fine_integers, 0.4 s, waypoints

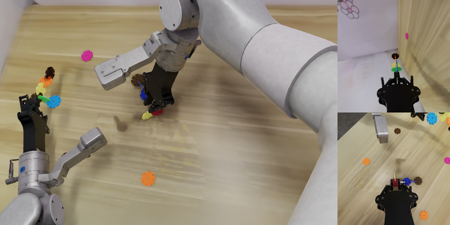R 388 -1 56, -33 47 -82, 81 58 1, 14. L 373 253 107, 92 35 -17, -20 5 -98, 1. Camera 142 -219 713, 32 25 -92, 8 -97 -23
38838,-132,5572,-11703,-22945,-3798,1412,37266,25311,10697,-14258,11131,-7948,117

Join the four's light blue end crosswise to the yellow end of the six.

37866,1293,3271,-11647,-22833,-3753,1466,37417,25248,10647,-14239,11107,-8010,0
